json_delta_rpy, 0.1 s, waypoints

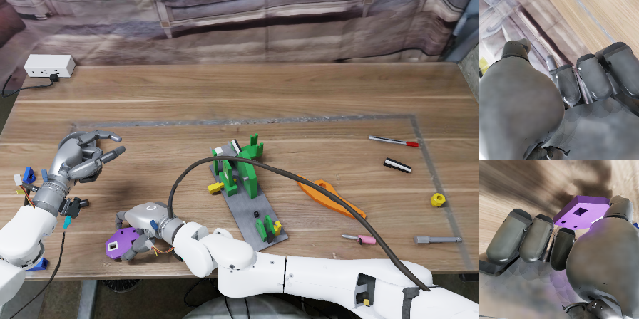R 390 290 29, -15 48 -86, -96 -28 1, 66, tips -51 -124 237, -50 -207 237, -14 -141 137, 7 -140 130, 21 -146 122. L 550 286 200, 34 -91 -22, 86 40 -31, 31, tips -60 150 219, -60 189 219, -25 149 131, -6 151 126, 10 156 118. Camera 37 28 877, 57 -1 -82, -3 -100 0

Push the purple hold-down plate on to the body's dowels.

{"right": {"position": {"x": 2.0, "y": 0.5, "z": 2.8}, "rotation": {"roll": -0.2, "pitch": 0.5, "yaw": -0.2}, "grip": 0.24, "index": {"index_x": 0.2, "index_y": 0.4, "index_z": 0.0}}, "left": {"position": {"x": -0.1, "y": -0.6, "z": 0.5}, "rotation": {"roll": 0.1, "pitch": 0.0, "yaw": 0.0}, "grip": 0.34, "thumb": {"thumb_x": 0.5, "thumb_y": 0.9, "thumb_z": -0.3}, "index": {"index_x": 0.4, "index_y": -1.1, "index_z": -0.3}}}
